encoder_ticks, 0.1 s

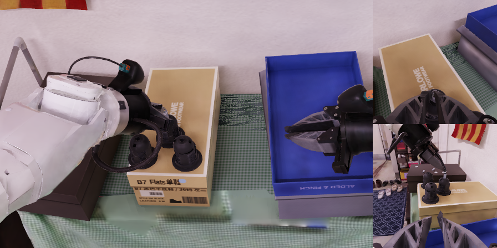R joints 7 -51 -15 -69 82 3 51, 552 -2 213, 17 93 -34, 98 -18 -1, 15. L joints -45 -55 67 -79 -128 23 -12, 625 228 187, 62 -31 -72, -42 -91 3, 11. Camera -2 3 957, 61 18 -78, 11 -98 -14
2122,1468,1878,1263,2985,2084,2623,15,1538,1419,2811,1148,596,2305,1911,11

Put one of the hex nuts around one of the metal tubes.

2122,1468,1878,1263,2985,2084,2623,15,1544,1417,2810,1152,596,2303,1909,0
